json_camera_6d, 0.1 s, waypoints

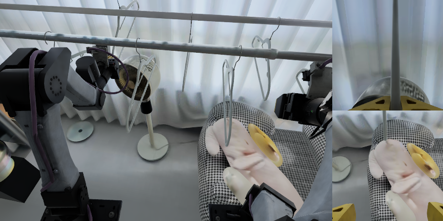R 337 -8 475, 16 -11 98, 98 12 -14, 55. L -214 -210 726, 17 -76 63, 98 12 -13, 5. Camera 568, -1 -67 -74
{"right": {"position": [0.337, -0.008, 0.475], "rotation": [0.107, -0.986, -0.126, 0.982, 0.124, -0.143], "gripper": 0.055}, "left": {"position": [-0.214, -0.210, 0.726], "rotation": [-0.025, -0.644, -0.765, 0.984, 0.117, -0.131], "gripper": 0.005}}

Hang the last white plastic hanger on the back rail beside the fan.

{"right": {"position": [0.335, -0.004, 0.477], "rotation": [0.111, -0.987, -0.115, 0.984, 0.125, -0.124], "gripper": 0.055}, "left": {"position": [-0.218, -0.179, 0.739], "rotation": [-0.013, -0.672, -0.741, 0.985, 0.121, -0.127], "gripper": 0.000}}
